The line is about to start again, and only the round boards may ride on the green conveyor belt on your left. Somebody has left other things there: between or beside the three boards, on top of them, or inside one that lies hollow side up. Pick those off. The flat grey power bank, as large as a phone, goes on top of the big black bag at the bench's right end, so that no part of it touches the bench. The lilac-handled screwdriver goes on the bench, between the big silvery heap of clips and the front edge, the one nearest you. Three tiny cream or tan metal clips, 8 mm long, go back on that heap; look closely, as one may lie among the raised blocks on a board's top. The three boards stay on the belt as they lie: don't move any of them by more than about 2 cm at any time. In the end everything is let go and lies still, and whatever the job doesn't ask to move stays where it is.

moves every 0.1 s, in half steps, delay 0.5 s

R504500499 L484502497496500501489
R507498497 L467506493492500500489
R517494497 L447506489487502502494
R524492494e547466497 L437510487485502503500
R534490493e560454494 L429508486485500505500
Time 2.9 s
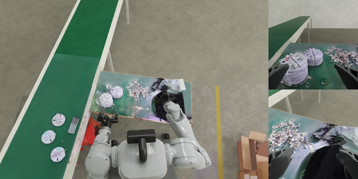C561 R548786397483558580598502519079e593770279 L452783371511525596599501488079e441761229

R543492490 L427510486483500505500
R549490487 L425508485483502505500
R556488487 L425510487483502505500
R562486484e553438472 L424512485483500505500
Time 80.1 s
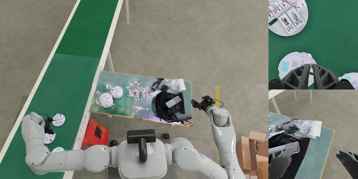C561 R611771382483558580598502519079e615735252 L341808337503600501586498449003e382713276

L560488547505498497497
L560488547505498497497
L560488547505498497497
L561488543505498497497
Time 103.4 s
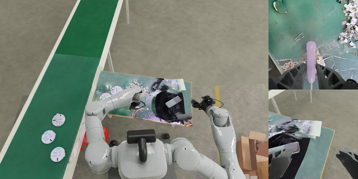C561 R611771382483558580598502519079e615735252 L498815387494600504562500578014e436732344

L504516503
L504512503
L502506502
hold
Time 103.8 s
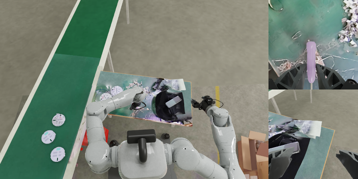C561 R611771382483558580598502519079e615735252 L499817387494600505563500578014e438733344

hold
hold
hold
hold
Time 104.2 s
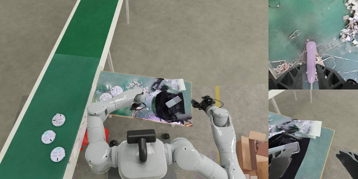C561 R611771382483558580598502519079e615735252 L500820387494600505563500578014e439734343

L500504500
L500508500
L500510498
L500510500
L500510500
L500510500
L500510498
L500500500
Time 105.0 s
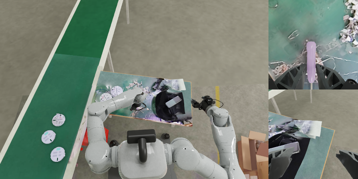C561 R611771382483558580598502519079e615735252 L500821387494600505563500578014e439735343

L500500500
hold
hold
L500500500500500500516
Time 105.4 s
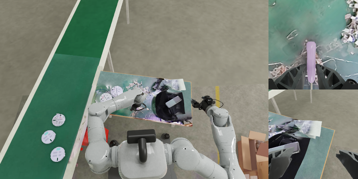C561 R611771382483558580598502519079e615735252 L500822387494600505563500578014e440736343

L500500500500500500516
L500500500500500500513
hold
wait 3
L500482500
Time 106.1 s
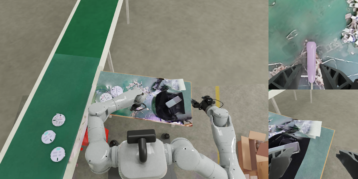C561 R611771382483558580598502519079e615735252 L500822387494600505563500578028e440736343

L500464498
L498446498507500497500
L497436495511500496500
L494434491516500493525
L495432487518502491525
L495438485520502492513
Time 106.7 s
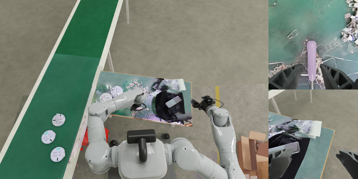C561 R611771382483558580598502519079e615735252 L500821387493600505563500577029e439735343

L497444485522502490500
L498468489513502495500
L499488496
hold
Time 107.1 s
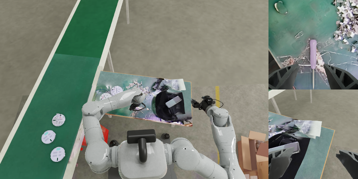C561 R611771382483558580598502519079e615735252 L499809385497599513563492577047e431730343

hold
hold
hold
hold
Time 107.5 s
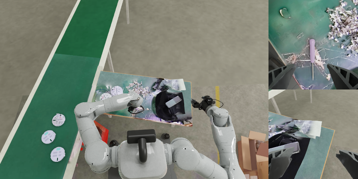C561 R611771382483558580598502519079e615735252 L498800383501597524563480575054e423727340

hold
hold
hold
hold
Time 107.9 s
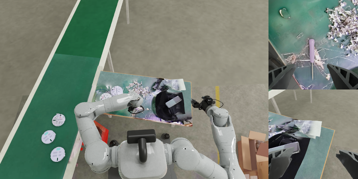C561 R611771382483558580598502519079e615735252 L498800383502597524563480575054e423727340

hold
hold
hold
hold
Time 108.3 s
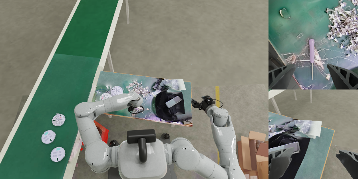C561 R611771382483558580598502519079e615735252 L498800383501597525563480575054e423727340

hold
hold
hold
hold
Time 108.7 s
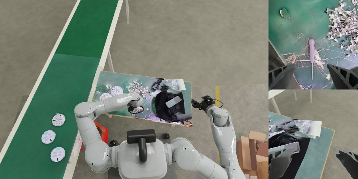C561 R611771382483558580598502519079e615735252 L498800383501597524563480575054e423727340

done
